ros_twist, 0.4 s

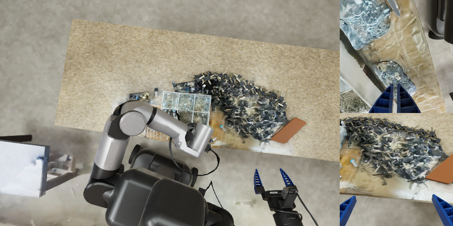R 240 -412 172, 76 31 -57, 37 -93 -2, 102. L 269 -18 43, 2 14 -99, -99 16 0, 5. Camera 271 57 1034, 7 3 -100, 35 -94 0

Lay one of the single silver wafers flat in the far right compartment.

right_twist: {linear: {x: 0.000, y: 0.000, z: 0.000}, angular: {x: 0.00, y: 0.00, z: 0.00}}
right_gripper: {position: 0.102}
left_twist: {linear: {x: 0.001, y: -0.001, z: 0.003}, angular: {x: 0.00, y: 0.00, z: 0.00}}
left_gripper: {position: 0.000}
